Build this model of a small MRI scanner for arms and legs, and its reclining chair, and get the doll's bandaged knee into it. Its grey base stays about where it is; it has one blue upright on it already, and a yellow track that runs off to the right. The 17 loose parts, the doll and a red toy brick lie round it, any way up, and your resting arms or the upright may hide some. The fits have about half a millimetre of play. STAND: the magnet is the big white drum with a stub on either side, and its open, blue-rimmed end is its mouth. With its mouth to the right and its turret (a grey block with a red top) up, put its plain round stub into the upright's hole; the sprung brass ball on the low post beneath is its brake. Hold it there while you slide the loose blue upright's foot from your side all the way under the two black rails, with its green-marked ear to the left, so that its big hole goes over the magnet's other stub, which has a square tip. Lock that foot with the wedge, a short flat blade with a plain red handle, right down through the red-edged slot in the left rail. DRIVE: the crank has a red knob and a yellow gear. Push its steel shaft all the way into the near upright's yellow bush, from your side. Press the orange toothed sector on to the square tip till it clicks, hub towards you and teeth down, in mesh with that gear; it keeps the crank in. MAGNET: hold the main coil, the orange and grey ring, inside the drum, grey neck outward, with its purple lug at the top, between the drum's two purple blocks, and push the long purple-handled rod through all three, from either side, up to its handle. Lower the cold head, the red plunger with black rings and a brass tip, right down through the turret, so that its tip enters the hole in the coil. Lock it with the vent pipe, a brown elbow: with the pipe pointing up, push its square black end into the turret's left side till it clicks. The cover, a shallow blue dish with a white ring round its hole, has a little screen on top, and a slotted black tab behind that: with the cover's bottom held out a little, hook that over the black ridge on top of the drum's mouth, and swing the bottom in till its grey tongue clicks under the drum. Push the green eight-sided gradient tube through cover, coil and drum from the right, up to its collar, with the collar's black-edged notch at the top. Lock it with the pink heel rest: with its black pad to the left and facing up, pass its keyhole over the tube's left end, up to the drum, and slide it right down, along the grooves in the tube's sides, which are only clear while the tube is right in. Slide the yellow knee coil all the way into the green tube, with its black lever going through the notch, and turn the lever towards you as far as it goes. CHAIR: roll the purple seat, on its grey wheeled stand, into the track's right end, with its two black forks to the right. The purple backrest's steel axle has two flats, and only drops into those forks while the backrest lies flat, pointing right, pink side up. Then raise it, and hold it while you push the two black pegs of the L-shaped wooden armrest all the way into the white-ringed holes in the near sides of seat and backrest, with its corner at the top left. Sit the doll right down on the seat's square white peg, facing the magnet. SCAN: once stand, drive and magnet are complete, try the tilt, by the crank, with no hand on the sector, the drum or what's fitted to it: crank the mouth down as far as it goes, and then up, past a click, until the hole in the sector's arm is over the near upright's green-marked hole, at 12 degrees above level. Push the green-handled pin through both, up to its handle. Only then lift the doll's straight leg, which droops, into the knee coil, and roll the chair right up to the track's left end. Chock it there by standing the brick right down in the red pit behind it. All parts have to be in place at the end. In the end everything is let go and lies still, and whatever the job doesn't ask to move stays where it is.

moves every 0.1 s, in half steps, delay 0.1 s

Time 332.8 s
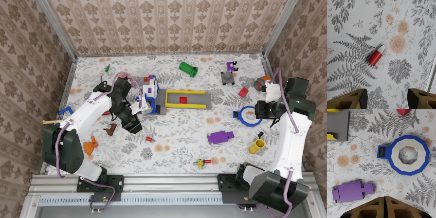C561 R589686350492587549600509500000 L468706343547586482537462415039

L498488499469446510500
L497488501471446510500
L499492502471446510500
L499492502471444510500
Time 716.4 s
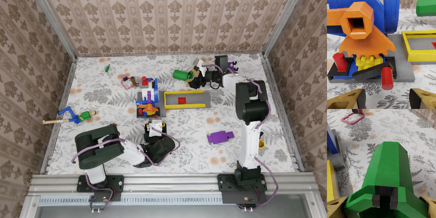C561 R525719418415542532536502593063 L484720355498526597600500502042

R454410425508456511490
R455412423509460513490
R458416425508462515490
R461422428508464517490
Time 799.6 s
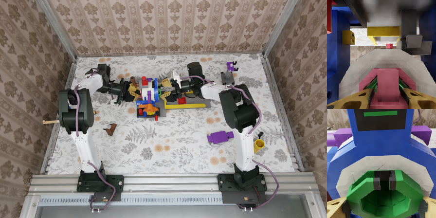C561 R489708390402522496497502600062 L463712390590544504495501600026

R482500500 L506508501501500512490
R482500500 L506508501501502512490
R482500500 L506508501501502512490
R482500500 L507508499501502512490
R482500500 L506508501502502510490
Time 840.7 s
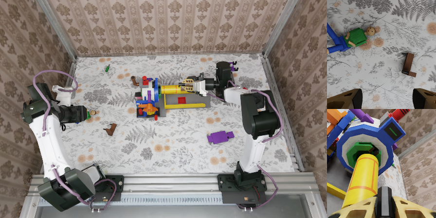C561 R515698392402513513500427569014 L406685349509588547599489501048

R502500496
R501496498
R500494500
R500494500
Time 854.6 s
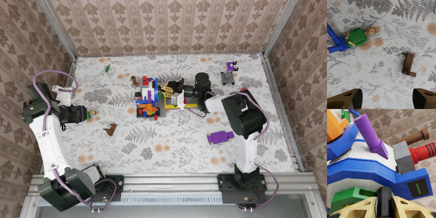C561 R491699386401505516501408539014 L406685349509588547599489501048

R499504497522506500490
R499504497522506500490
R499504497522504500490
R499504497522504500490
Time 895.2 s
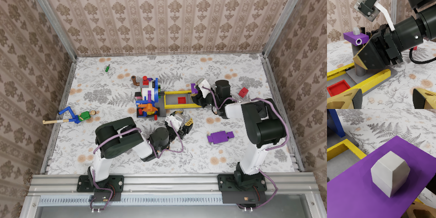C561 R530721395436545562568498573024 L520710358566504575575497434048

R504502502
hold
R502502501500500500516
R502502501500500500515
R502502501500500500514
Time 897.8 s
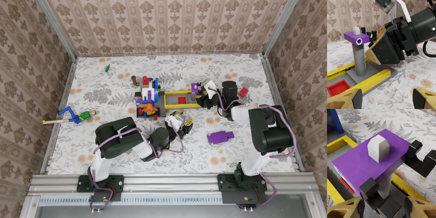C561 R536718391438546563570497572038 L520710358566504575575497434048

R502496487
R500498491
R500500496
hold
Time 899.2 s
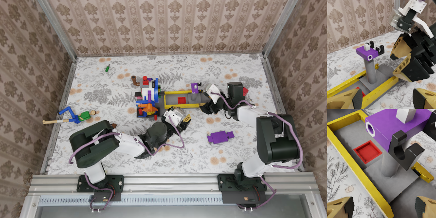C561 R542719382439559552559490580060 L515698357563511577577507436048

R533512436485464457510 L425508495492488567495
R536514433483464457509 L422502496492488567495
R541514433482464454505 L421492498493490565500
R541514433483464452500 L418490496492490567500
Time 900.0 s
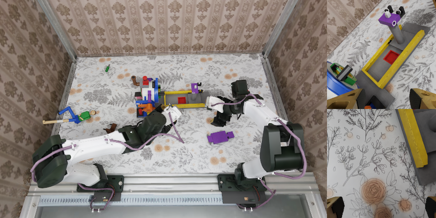C561 R552721364454585526523484596076 L498693354544547577564544437042

R550506433482466449500 L400502492486498566495
R548504432483464448500 L399502490484498566500
R548504432483464448500 L397504489484500566500
R548502432482464449500 L396504486483502563500
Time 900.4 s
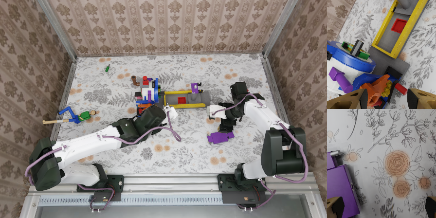C561 R558722355470594514504486599076 L488693353528563572548556433038

R550502433482466449500 L395506488482504562500
R548504436482470454500 L396506486479506563500
R544504439482474458500 L399506483477506562500
R537506451484482468500 L403512481474510560500
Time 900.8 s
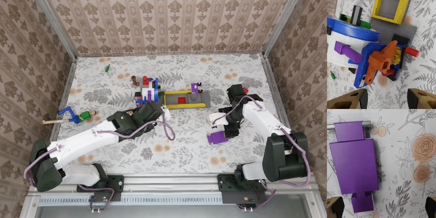C561 R563722348487599508487490599076 L477693353511574566531561427038

R528508460484488477500 L403522481469510561500
R520508467486494482500 L401528480466512562500
R516506472487496485500 L405530477463514560500
R513506473486496487500 L408532474460516556500
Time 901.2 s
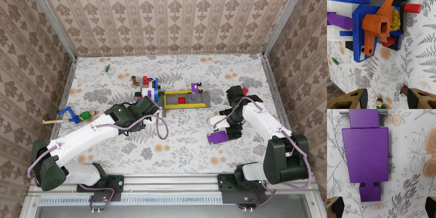C561 R565722346493600506481492598076 L465695352493582557512557419038

R512506475487496490500 L410534471457516553500
R510506478489498490500 L411538469454518551500
R507504486492498494500 L411542469453518548500
R504504491493500497500 L413548470449520547500
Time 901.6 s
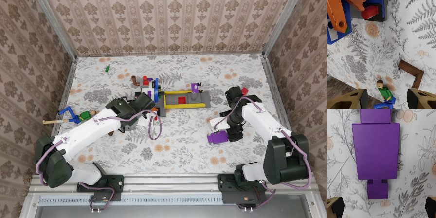C561 R566722343497600503479497598076 L453701351475587542494542409038

R503504495 L414554466448520544500
L430544465457516535500
L435548460457514530500
L439546460460512528500
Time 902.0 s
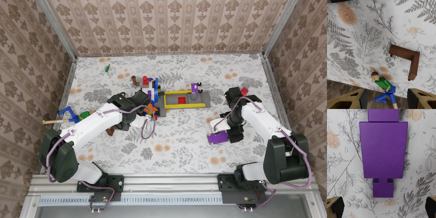C561 R567723342498600501479499598076 L446706351465588532483528405038

L439548460460510528500
L446542461462510524500
L453534464466508521500
R498498504 L456530466471506519500
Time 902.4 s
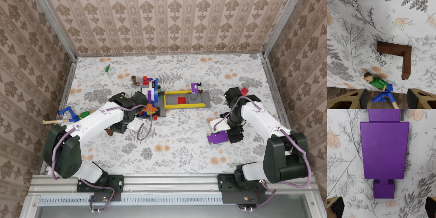C561 R567723342498600500479500598076 L441711350459588523477515404038

R498498504 L459528465473504516500
R498498504 L459526465474504517500
R498498504 L462524469475504515500
R498498504 L464526469475504515500
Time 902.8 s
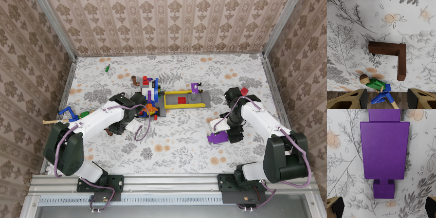C561 R567723342498600500479500598076 L438714349456588519474508404038

R500498504 L465524472478502514500
L469518472481502511500
R500498504 L471512473484500510500
R498498504 L473510472485500508500
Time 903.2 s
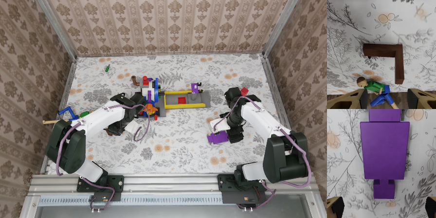C561 R567723342498600500479500598076 L437716349454587516473503404038

R498498504 L473508472485500508500
R500498504 L473508472485500508500
R500498504 L473508472485498508500
R500498504 L476506475487498509500
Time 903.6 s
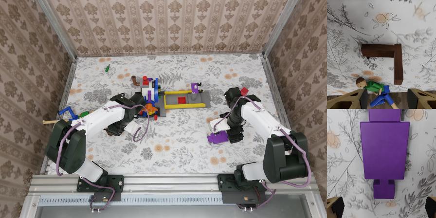C561 R567723342498600500479500598076 L436717348454587515473502404038

R498498504 L483502479490500506500
L489500481490500506500
L491498487494500504500
L494498493
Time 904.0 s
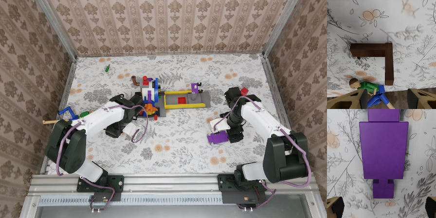C561 R567723343498600500479500598076 L434718346451587511473497404038

hold
hold
hold
hold
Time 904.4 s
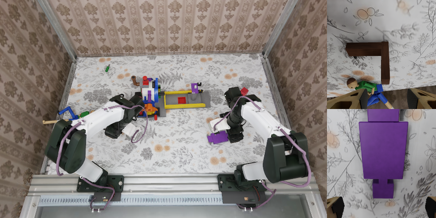C561 R567723343498600500479500598076 L434717345451586510473496404038

L490514502
L481528502
L479538508
L486538520506502496500
L501524527512502494500
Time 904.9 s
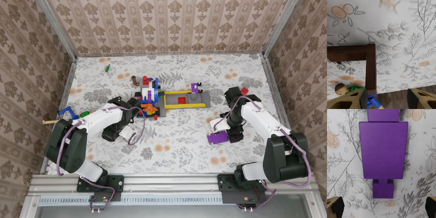C561 R567723343498600500479500598076 L429722342449586505475490404038

L501524529512504494500
L502532528512502494500
L500538529512502493500
L509540524510500489500
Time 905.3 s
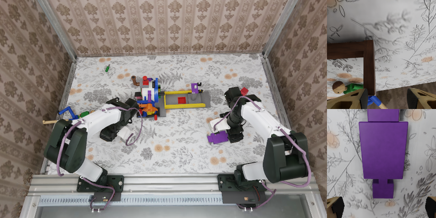C561 R567723343498600500479500598076 L426722343445583507474490404038

L517544521508500484500
L515528525508502488500
L510524525509502491500
L505524522508502493500
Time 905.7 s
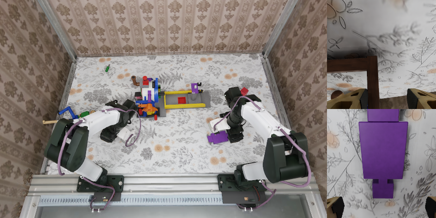C561 R567723343498600500479500598076 L426727344448585507474492404038

L506520520507502494500
L508514520507500494500
L511510519507500494500
L509508518507500494500
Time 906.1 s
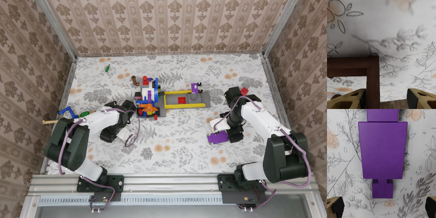C561 R566723343498600500479500598076 L425729344449586507473492404038

L510508516507500494500
L510508516506500496500
L509506513506500496500
L506504510
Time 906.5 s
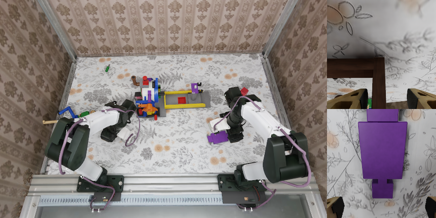C561 R566723343498600500479499598076 L426730346450586509474494404038

L504500506
hold
hold
hold
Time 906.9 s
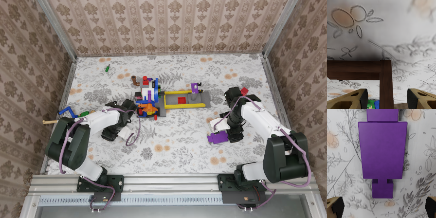C561 R566723343498600500479499598076 L426730347451586510473496404038

hold
L501500498500500500463
L501500498500500500463
L501498498500500500486
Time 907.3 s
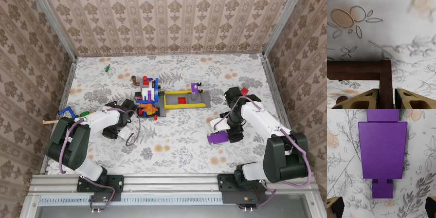C561 R566723343498600500479499598076 L426730347451586510473496404013

L501498498500500500491
L501498498500500500491
L498498499500500500491
L498500499
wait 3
L499472497
L499446497
L510438498499498488491
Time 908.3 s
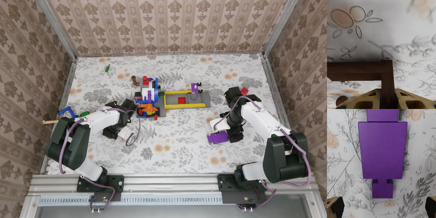C561 R566723343498600500479499598076 L426730346451586510474496404010

L521436503503496475491
L533450500504496460491
L537460496503494453491
L544466496503494446491
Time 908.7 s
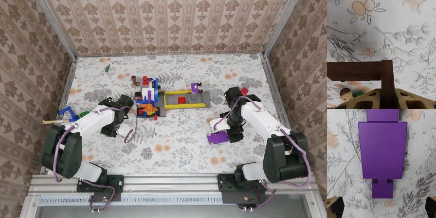C561 R566723343498600500479499598076 L428723346461592511476501403010

L550472502505494443491
L556476504506496441491
L558480508507496439491
L562486509509496438491
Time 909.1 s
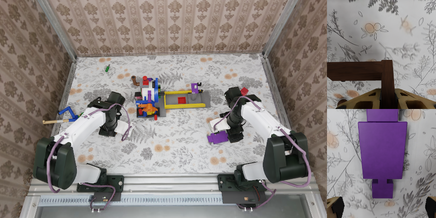C561 R566723343498600500479499598076 L433720344485598510482507402010

L561492511510496436491
L561496511512498437491
L563494517514498438491
L561490520515498441491
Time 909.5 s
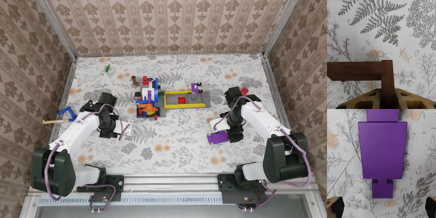C561 R566723343498600500479499598076 L439721342511599510490511401010

L560488522516498443491
L555488524517498446491
L552488525518498449491
L548488525518496453491
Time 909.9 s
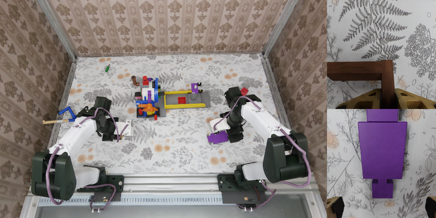C561 R566723343498600500479499598076 L445723341533594511496513401010

L544486528519498456491
L542486529517496459491
L537484529516496461491
L535484528517496464491
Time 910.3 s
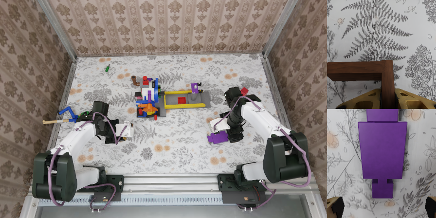C561 R566723343498600500479499598076 L449726341548587514501516401010

L534486527516496466491
L531486528515496467491
L529484527515496469491
L527486528514496471491
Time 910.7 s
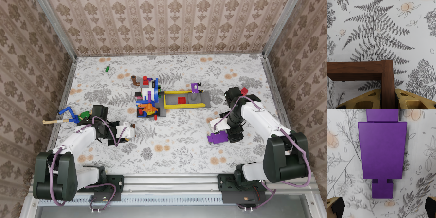C561 R566723343498600500479499598076 L452727341557580517505518402011

L524490525513496473491
L519498525510496478491
L515504525510498483491
L512506526509498486491
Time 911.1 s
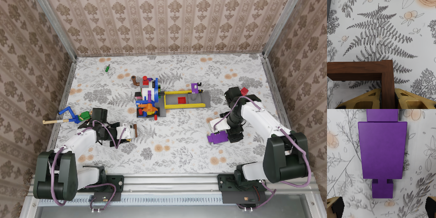C561 R566723343498600500479499598076 L454729341563576520508519402011

L510504525510498489491
L510502525510498489491
L509500522510500489491
L509498522507500490491
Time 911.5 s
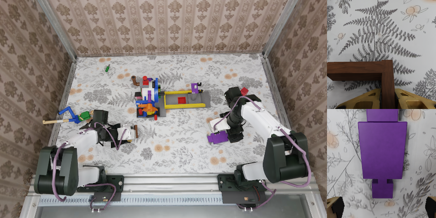C561 R566723343498600500479499598076 L454732342563575521508520402011

L508500520507500490491
L508504517504500491491
L505502513503498493491
L504502511503498495491
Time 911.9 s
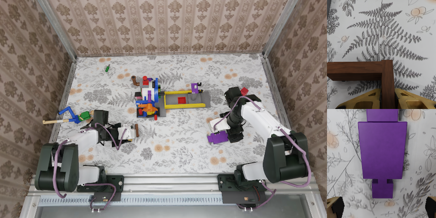C561 R566723343498600500479499598076 L455733343565572522508522403011

L501502507
L501500507
L501500507
L501500507
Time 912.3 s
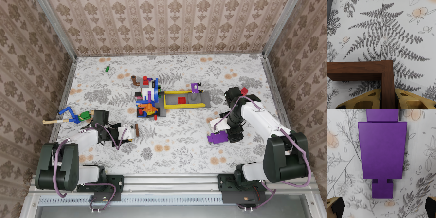C561 R566723343498600500479499598076 L455733343566572522508523403011

L501500507
L502500505
hold
hold
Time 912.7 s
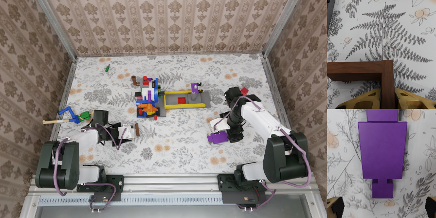C561 R566723343498600500479499598076 L455733344566571523509523403011

hold
hold
hold
L500500500500500500523
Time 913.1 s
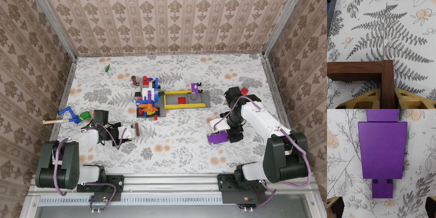C561 R566723343498600500479499598076 L455733344567571523510523403011

L500500500500500500523
L500500500500502500518
hold
hold
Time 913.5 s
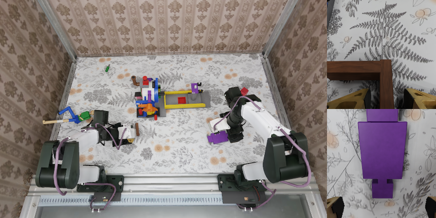C561 R566723343498600500479499598076 L455734344566571523510522403032

L499496502
L496492500
L492486498
L488482497
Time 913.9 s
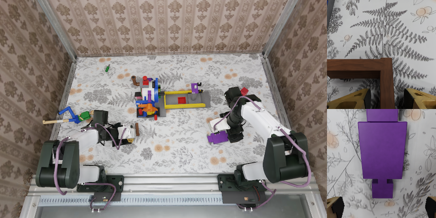C561 R566723343498600500479499598076 L455734344566571523511522403032

L489476495
L490468498505504498500
L491462500506504496500
L490458502506504496500
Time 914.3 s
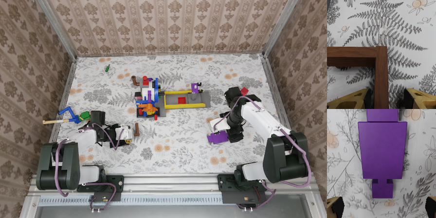C561 R566723343498600500479499598076 L452733343565572523511520403032

L487456498506506496500
L481450493506506496500
L477444487505506498500
L486454487504508497500
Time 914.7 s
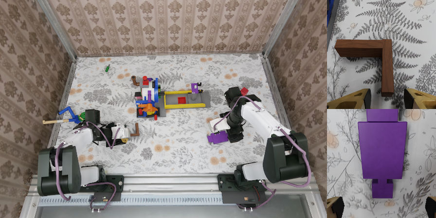C561 R566723343498600500479499598076 L448729343565572524513521403032

L499466488502508496500
L507478490500508496500
L507482494502506496500
L507480499504506495500
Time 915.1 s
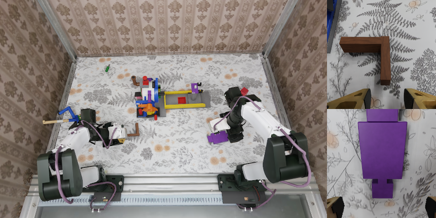C561 R566723343498600500479499598076 L446727341565573523511521403032

L506480501504504495500
L505482503504502495500
L503486504
L501492503
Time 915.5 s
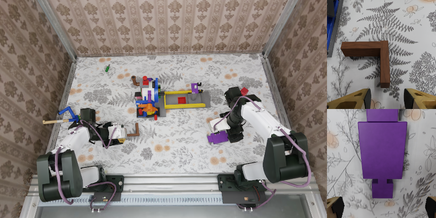C561 R566723343498600500479499598076 L447725341566571523510522403032

hold
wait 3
R495512497
R488524497
R485536495
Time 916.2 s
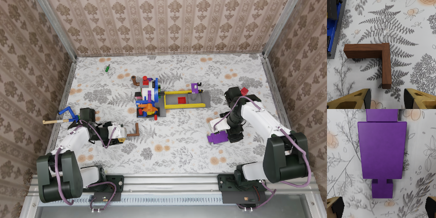C561 R566723343498600501479499598076 L447724341567571523510522403032

R486546491
R494552490
R496550494
R498538495
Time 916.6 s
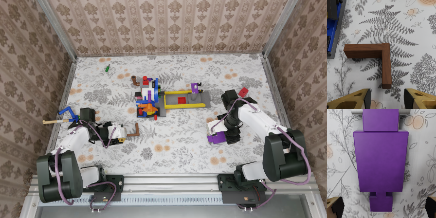C561 R565728343498600501479499598076 L447724341567571523510522403032

R497534496
R498534495
R500536491
R499532488
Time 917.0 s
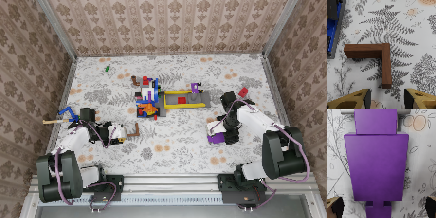C561 R564731343498600502480498598076 L447724341567571523510522403032

R500530491
R500530491
R499534488
R499532488
